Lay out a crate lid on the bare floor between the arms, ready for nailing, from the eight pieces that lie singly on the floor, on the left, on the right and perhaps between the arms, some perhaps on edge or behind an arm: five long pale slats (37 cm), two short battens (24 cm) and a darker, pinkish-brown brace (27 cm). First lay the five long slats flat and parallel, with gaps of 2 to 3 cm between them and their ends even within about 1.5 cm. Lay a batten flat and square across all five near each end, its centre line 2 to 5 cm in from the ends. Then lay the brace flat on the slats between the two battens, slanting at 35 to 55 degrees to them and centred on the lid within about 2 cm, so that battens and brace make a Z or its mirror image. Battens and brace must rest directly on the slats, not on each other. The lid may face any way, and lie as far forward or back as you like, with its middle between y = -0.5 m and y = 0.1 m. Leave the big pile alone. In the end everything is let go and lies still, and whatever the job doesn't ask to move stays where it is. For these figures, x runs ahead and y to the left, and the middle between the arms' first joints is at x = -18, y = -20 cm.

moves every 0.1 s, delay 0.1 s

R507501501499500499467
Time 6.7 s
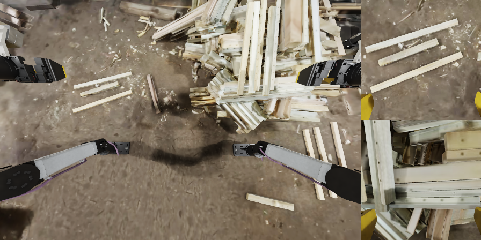C580 R607583303502592540600499498094 L387578305497587550600501505094

R513502502498501498467
R523504500496501497483
R531504498495501496500
R537504492494500495500
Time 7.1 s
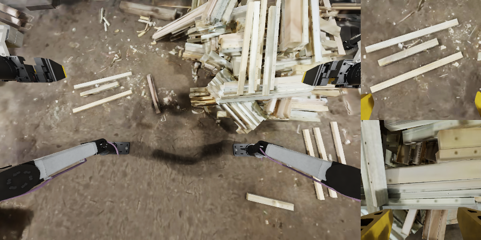C580 R613586303504593537600498495062 L387578305497587550600501505094

R538504487493499494500
R538505481492498495500
R537506478491498495500
R536507476490497496500
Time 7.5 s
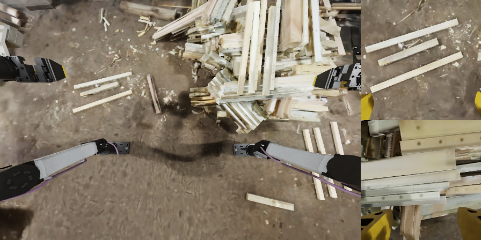C580 R626588299509595530599493492062 L387578305497587550600501505094

R535507475490496497500
R534508474490496498500
R534508473490496499500
R532509472490496499500
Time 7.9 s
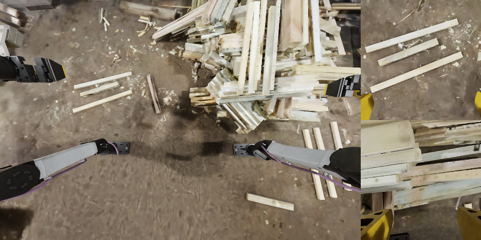C580 R639592291511597521599491491062 L387578305497587550600501505094

R532509472491495500500
R531510472491495501500
R531510472491495501500
R530511473492495501500
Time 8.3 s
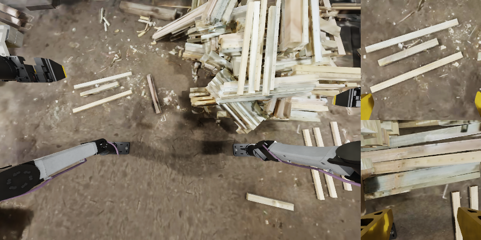C580 R651596283511599513599490492062 L387578305497587550600501505094

R530511472492494502500
R530511472493494502500
R531511473494494502500
R530512473494495502500
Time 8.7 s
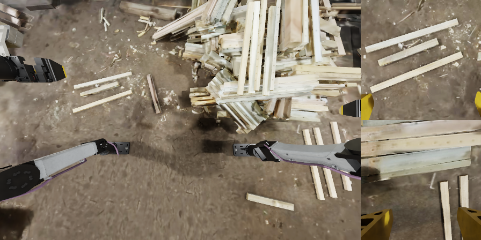C580 R661600274509599506599492493062 L387578305497587550600501505094

R531512474495495502500
R532513475496495502500
R533513475497495501500
R533513475497495501500
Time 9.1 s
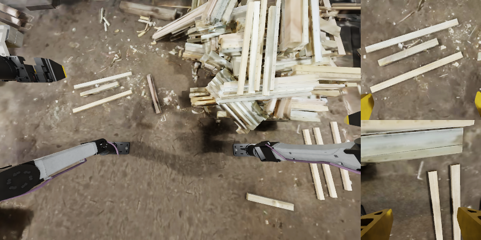C580 R672605266506600502600494494062 L387578305497587550600501505094

R533513475497495501500
R533514476498495501500
R532515475498496501500
R531515475498496501500
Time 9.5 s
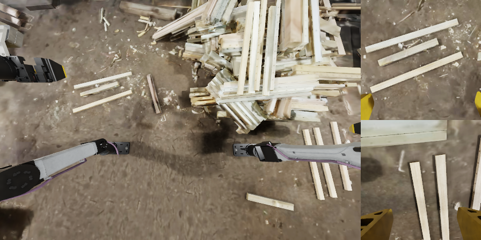C580 R684611258506600501600494495062 L387578305497587550600501505094

R531515474498496500500
R532515474499496500500
R532516474499496500500
R532517474499497500500
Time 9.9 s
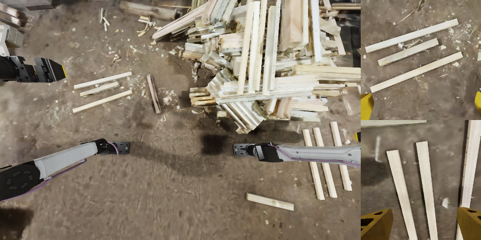C580 R694616249507600500600493496062 L387578305497587550600501505094

R531517474499497500500
R530517474499497499500
R530517474499497499500
R530518474498496499500
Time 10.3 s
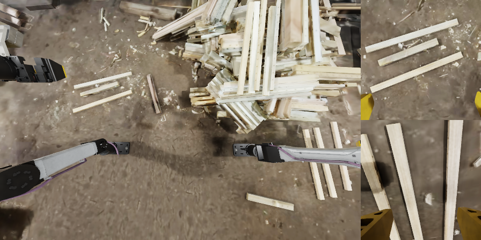C580 R705621241509600499600491496062 L387578305497587550600501505094

R529517475498496499500
R519514482498497500500
R514512484499497501500
R511510487499497501500
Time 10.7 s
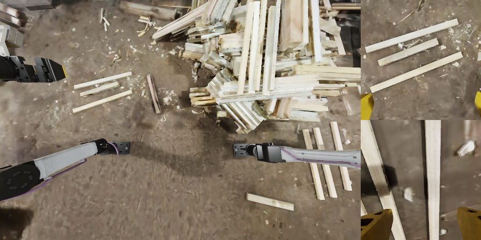C580 R714626235512599498599488497062 L387578305497587550600501505094

R512510487
R507512487499498502500
R504511489
R501510491499498503500
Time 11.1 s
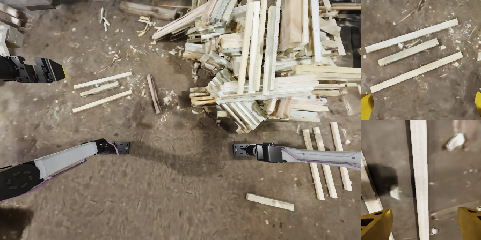C580 R719628231514599497599486498062 L387578305497587550600501505094

R503508492
R500507494
R500507494500499502500
R498508493500499503500
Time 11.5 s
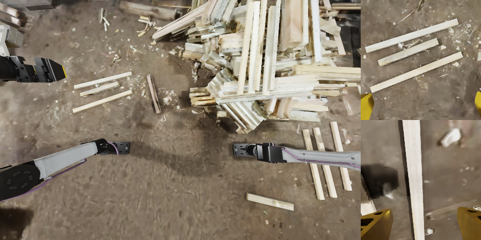C580 R721629230516599497599484499062 L387578305497587550600501505094

R499509493499499503500
R498509494500499504500
R498509496500499503500
R496507497500499503500
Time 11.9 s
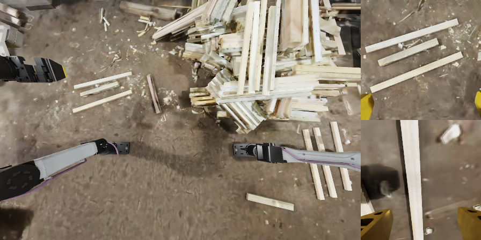C580 R722630228516599497599484499062 L387578305497587550600501505094

R495506498500499503500
R495504498500499503500
R495502498
R495502498
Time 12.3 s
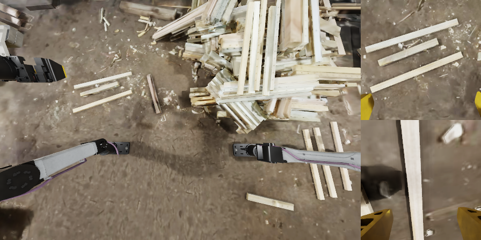C580 R722631228515599497599485500062 L387578305497587550600501505094

R495502498
R495502498
R495502498
R495502498
R495502498
R496502498
R497502499
R497502500
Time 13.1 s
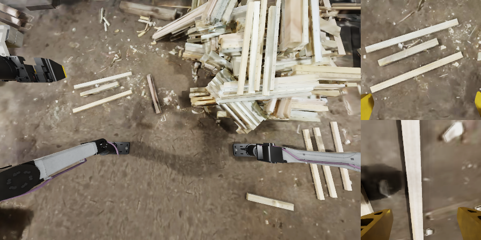C580 R721631228515599497599485500062 L387578305497587550600501505094

R497502500
R497502500
R497502500
R497502501
R497502500
R497502500
R498501500
R498501500
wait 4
R498509500500501504489
R498517501500501506489
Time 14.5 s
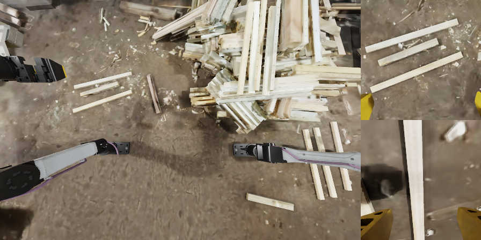C580 R721631228514599497599486500057 L387578305497587550600501505094

R499530501500501507494
R498538501500501508500
R498532501500501506500
R501529500
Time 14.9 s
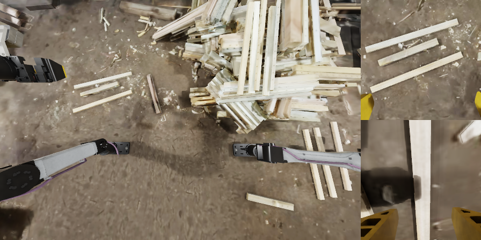C580 R720640228506600497600494500051 L387578305497587550600501505094

R502526500
R504523500
R507512500500501497500
R510505500500501495500
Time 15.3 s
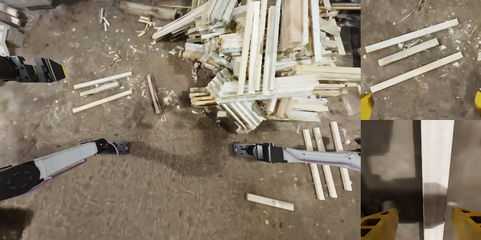C580 R718648228501600497600499500051 L387578305497587550600501505094

R508504500500501496500
R505507500
R504506500
R505507500
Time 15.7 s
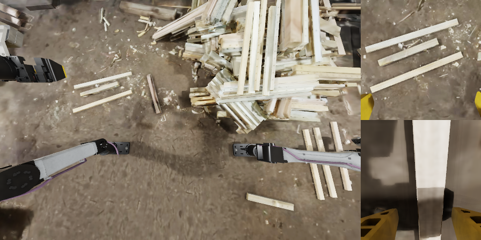C580 R719651228503600497600497500051 L387578305497587550600501505094

R504507500
R504505500
R504503500
R504501500
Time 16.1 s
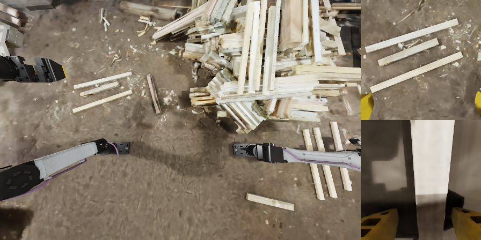C580 R719653228503600497600497500051 L387578305497587550600501505094

R504501501
R504501500
R504501500
R504501500
R504501500
R504501500
R504501500
R504501500
R504501500
R504501501
R504501500
R504501500500501498460
R504501500500501498460
R503501501500501498477
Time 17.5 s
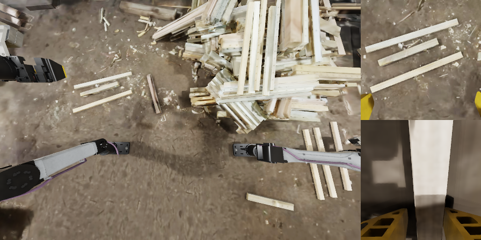C580 R719653228504600497600496500023 L387578305497587550600501505094

R502501501500501498487
R502501500500501498487
R502501501500501498487
R502495501
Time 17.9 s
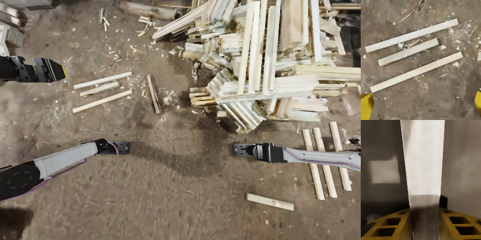C580 R719653228504600497600496500023 L387578305497587550600501505094

R502489501
R502476501
R501463501
R497454503
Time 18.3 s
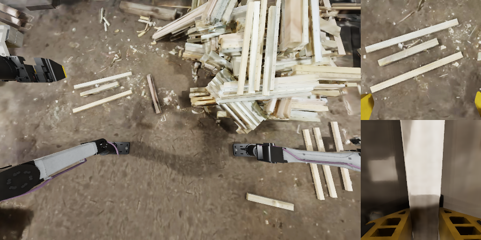C580 R720648228506600497600494500023 L387578305497587550600501505094

R488456506
R484472506500500504490
R488478505
R495480503
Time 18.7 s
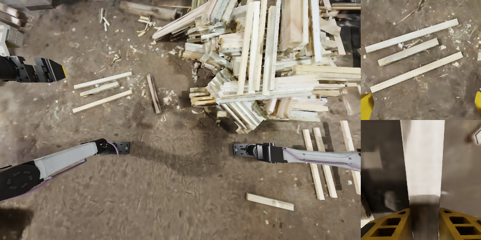C580 R718640228504600497600496500023 L387578305497587550600501505094

R498485503
R499486503
R500486503500501497490
R501486503500501497490
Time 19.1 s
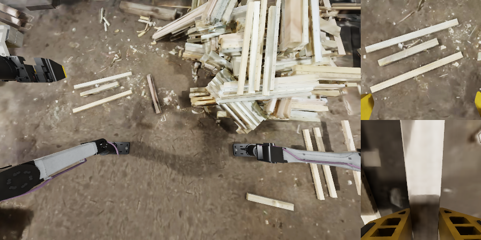C580 R717640228502600497600498500023 L387578305497587550600501505094

R501487503500501497490
R502486503500501497490
R502486503500501496490
R502486503500501496490
R502487503500501497490
R503485502500501496490
R503485502500501496490
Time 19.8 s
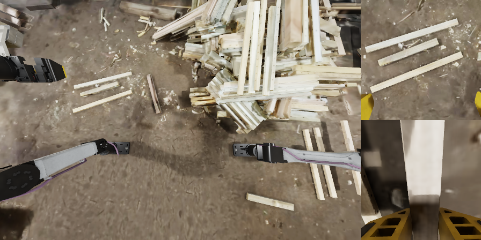C580 R717640228502600497600498500023 L387578305497587550600501505094

R503485503500501496490
R503485503500501496490
R499480506500501496490 L499502504499503501467
R496475508500501496490 L498504508497506503467
R489467512500502496490 L496508515495510505482
R485459517501502496490 L494509520493514506500
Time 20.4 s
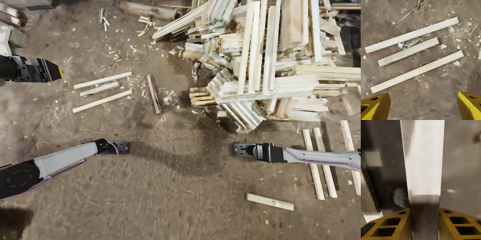C580 R715639228501600497600499500023 L387580307498588547600502501062

R480453522501502495490 L492509523492518507500
R476452525502502496490 L491510525491521507500
R471455527503503497490 L490512525491522507500
R470458527503504497490 L490514524491524507500
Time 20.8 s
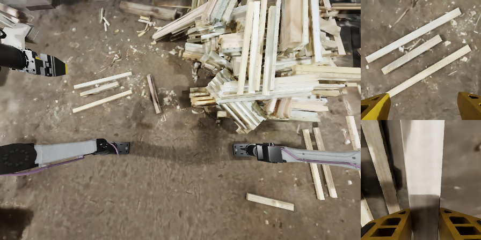C580 R709629234503600497600497500023 L384585315500592538598507483062

R467461528504504498490 L491515522491525507500
R466463529504504498490 L492515522492525507500
R465465529505504498490 L491516521493526507500
R464466529505505498490 L491517521493526508500
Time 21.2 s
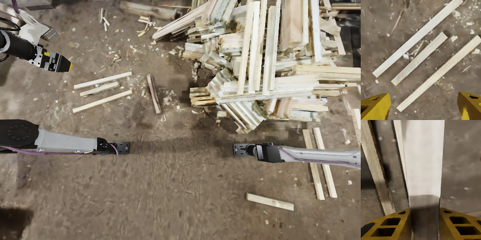C580 R699620241503600499600497498023 L382591324503596529591510459062

R463468528505505498490 L490519520493526508500
R463469528505505498490 L490520520493526508500
R461471528505505499490 L491522519492526507500
R460473528505505499490 L492523518492526507500
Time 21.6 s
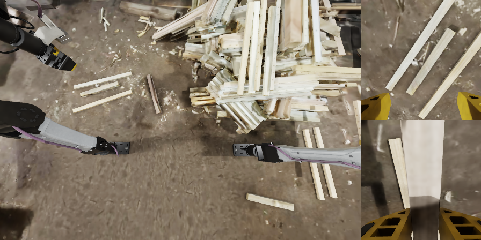C580 R688612248503600501600497496023 L379598331503597522577512438062

R459475527505505499490 L493526517492527506500
R458476527505505498490 L494527514492527506500
R458477526506505498490 L494529513491527505500
R458478526506506498490 L494531513491527504500
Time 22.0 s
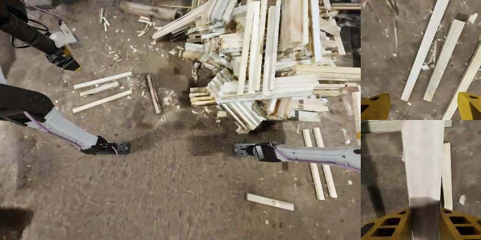C580 R676607255504600503600497494023 L375607336502599514559510420062

R458479526506506498490 L496531510491525503500
R458480526506506498490 L497531505491523503500
R458481527507506498490 L499526500492519502500
R459482526507506497490 L501523499493515501500
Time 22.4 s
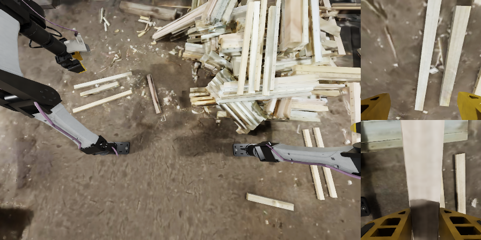C580 R663602262506600505600495492023 L373617339502600506540505409062

R459482526508506497490 L503521496493511500500
R459483527508506497490 L504522494493508499500
R460482527509506498490 L504517494494505499500
R461483527509506498490 L504512495495504499500
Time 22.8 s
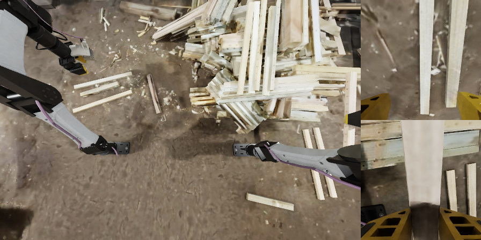C580 R651597270509599510599492491023 L373621338502600503533502406062

R461483526510506499490 L503507497496503500500
R460484526510506499490 L504507497496502500500
R460484525511506499490 L504507497496502499500
R460484524511506500490 L504507497496501499500
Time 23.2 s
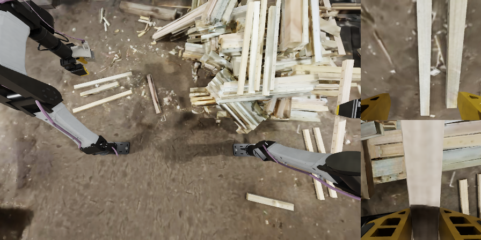C580 R638593278510598516599491490023 L373621338502600503532502405062

R460484523511505500490 L504507497496501499500
R460484523511505501490 L504507497497501499500
R459485521510505502490 L504506497497501499500
R460486518510505503490 L504506497497501499500
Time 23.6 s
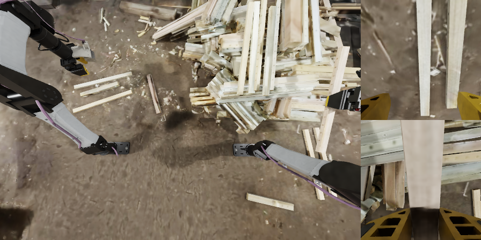C580 R625589285509597523599493491023 L373621339502600503532502405062

R459486515510505503490 L504505496496501499500
R458486513509505503490 L504505496496501499500
R458487511509505503490 L504505496496501499500
R459489508508505504490 L504505497497501499500
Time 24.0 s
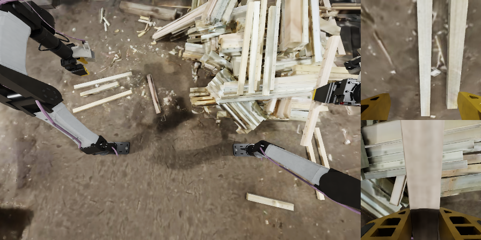C580 R610587289505596528600497494023 L373621339502600503532502405062

R460491506507505504490 L504505498497501499500
R460492504507505505490 L503504497497501499500
R459495500505504505490 L503504497497501499500
R459496498504504505490 L503504497
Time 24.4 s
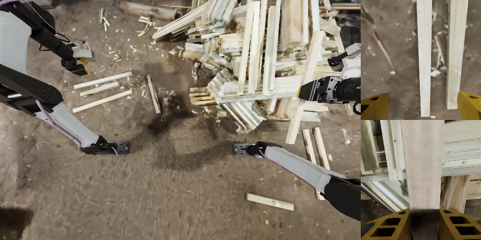C580 R595585289499595530600502497023 L373622339502600502532502405062

R460497496504504505490 L503503497
R461499493503504504490 L503503497
R462501490503504504490 L503503498
R463502488503504504490 L503503497
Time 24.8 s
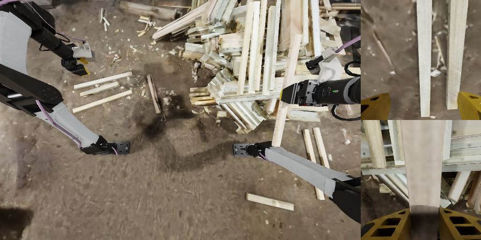C580 R580586286495596528600505502023 L373622339502600502532501405062

R465503486502504504490 L503503497
R466503485502504503490 L503502497
R466504484502504503490 L503502497
R467506482502504503490 L503502497
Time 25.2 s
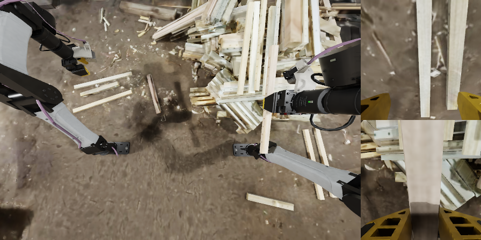C580 R567589279492597525600506507023 L373622339502600502532501405062

R469508481502505502490 L503502497
R470508481502505502490 L503502497
R470508481503505502490 L503502497
R469510481503506502490 L503502497
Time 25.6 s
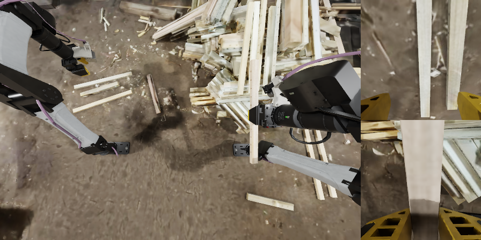C580 R557593269492597521599506511023 L373622339502600502532501405062

R469512480502506502490 L503502498
R468512481502506503490 L502502498
R468512480503507503490 L502500499
R467512480503507503490
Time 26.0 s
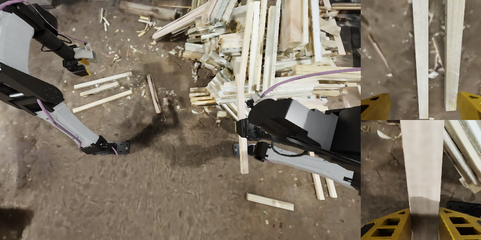C580 R549598259495598518599503513023 L374623338503600500531499405062

R467513479503508503490
R467514479502509504490
R467515479502510504490
R466517480501511505490
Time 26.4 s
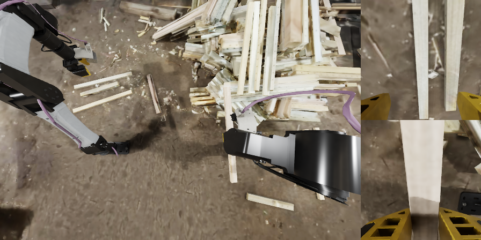C580 R539603250497599517599501511023 L374623338503600500531499405062

R465518480500512504490
R464519480499513505490
R463519479498513505490
R462519479497513505490
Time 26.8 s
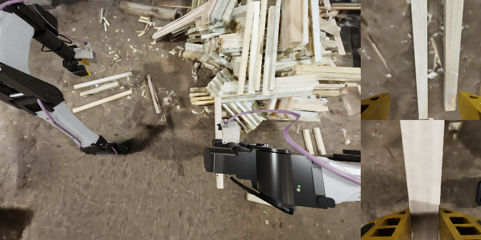C580 R530611243500599515600499503023 L374623338503600499531499405062

R461520479496513506490
R459520480495514506490
R459520480494514507490
R459522482493515506490
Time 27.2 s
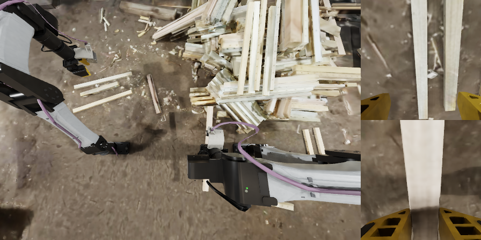C580 R521620237504599511600497492023 L374623338503600499531499405062

R459524482493515506490
R460526484493515506490
R462525485494514506490
R470516489495511506490
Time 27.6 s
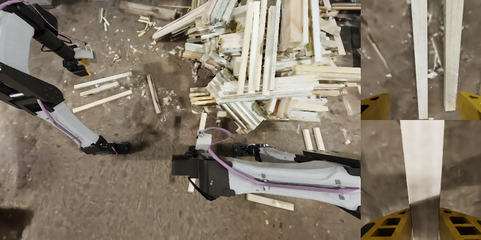C580 R512631234506600504598495480023 L374623338503600500531499405062

R473513491496509506490
R476511492496508505490
R477511494497507505490
R480511495497507504490
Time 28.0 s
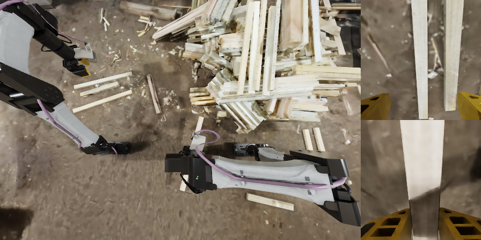C580 R507636232505600499596495473023 L374623338503600500531499405062

R483509496498506504490
R485507497498505504490
R486506497499504504490
R488503498499503504490
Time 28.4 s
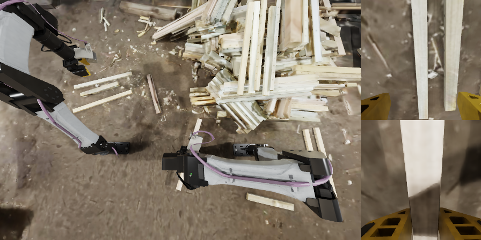C580 R505640231504600497595495470023 L374623338503600500531499405062

R489504499499503503490
R490505499499503503490
R491507500500503502490
R492505500500503502490
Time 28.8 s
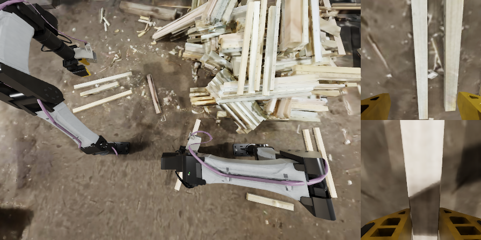C580 R503641231503600496595496470023 L374623338503600500531499405062

R494503500500503502490
R495501500500503502490
R495501500500503502490
R496501500
